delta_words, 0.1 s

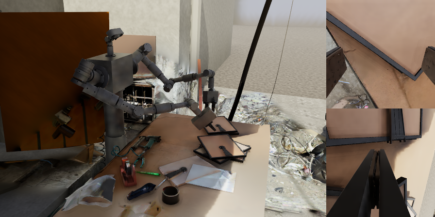R 345 805 1801, 64 73 24, 75 -66 1, 0. L 364 799 2118, -4 96 -26, -68 -22 -70, 78. Camera 875, 0 34 94, 100 0 0

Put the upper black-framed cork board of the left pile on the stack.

R down 21 tipaway 0 open 1 L down 22 away 1 tipaway 0 close 1
